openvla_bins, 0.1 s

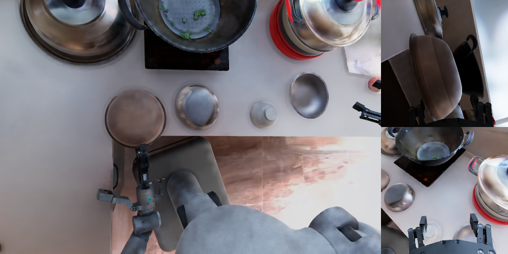R 420 -71 510, -66 -60 45, 72 -68 14, 70. L -162 64 713, -7 -99 -9, 41 6 -91, 70. Camera 766, 19 0 -98

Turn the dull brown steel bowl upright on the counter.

128 128 128 128 128 128 255 128 128 124 130 132 128 255
